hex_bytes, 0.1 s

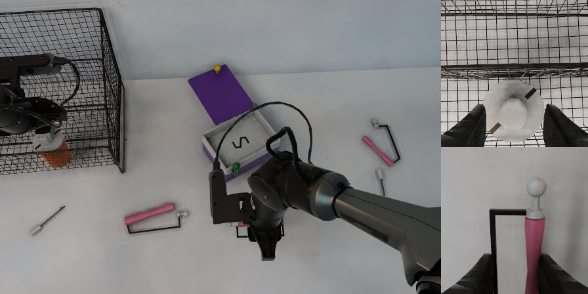R 68 726 246, -3 100 3, -4 -3 100, 29. L -322 622 399, -2 93 37, 100 0 5, 36. Camera 783, 0 87 49, 100 0 0

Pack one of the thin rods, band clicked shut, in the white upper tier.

82A86D7957AA8477CDD2D800800800800800800A33
